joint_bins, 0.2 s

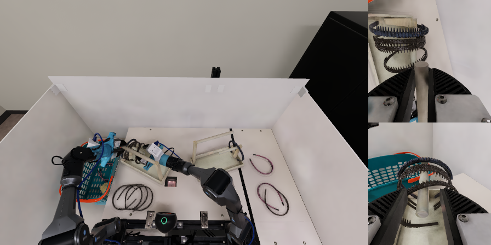R joints 47 119 -73 -32 -30 25, 358 200 148, 43 86 -26, 90 -44 1, 45. L joints 17 71 -63 -35 57 -34, 334 273 242, 63 -31 -72, 64 -31 70, 17. Camera -61 -38 923, 64 0 -77, 1 -100 1

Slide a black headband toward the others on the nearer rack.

128 130 124 127 130 130 122 128 128 128 128 128 128 0
